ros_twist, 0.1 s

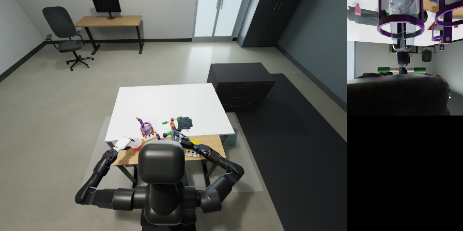R 448 -66 208, 85 41 -33, -44 90 -1, 57, tips -55 85 167, -60 158 180, -50 91 113, -69 94 108, -86 95 101. L 406 312 137, 24 -17 -96, 85 -44 29, 44, tips -5 113 152, -4 178 160, 16 107 102, 27 112 103, 43 113 105. Camera -95 -35 1141, 63 1 -78, 2 -100 0

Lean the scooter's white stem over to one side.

right_twist: {linear: {x: 0.017, y: 0.001, z: 0.032}, angular: {x: 0.19, y: 0.26, z: -0.25}}
right_gripper: {position: 0.050}
right_thumb: {thumb_x: 0.000, thumb_y: 0.000, thumb_z: 0.000}
right_index: {index_x: 0.000, index_y: -0.027, index_z: 0.002}
right_middle: {middle_x: 0.000, middle_y: 0.000, middle_z: 0.000}
right_ring: {ring_x: 0.000, ring_y: 0.000, ring_z: 0.000}
right_little: {little_x: 0.000, little_y: 0.000, little_z: 0.000}
left_twist: {linear: {x: 0.000, y: 0.000, z: 0.000}, angular: {x: 0.00, y: 0.00, z: 0.00}}
left_gripper: {position: 0.050}
left_thumb: {thumb_x: 0.000, thumb_y: 0.000, thumb_z: 0.000}
left_index: {index_x: 0.000, index_y: 0.000, index_z: 0.000}
left_middle: {middle_x: 0.000, middle_y: 0.000, middle_z: 0.000}
left_ring: {ring_x: 0.000, ring_y: 0.000, ring_z: 0.000}
left_little: {little_x: 0.000, little_y: 0.000, little_z: 0.000}
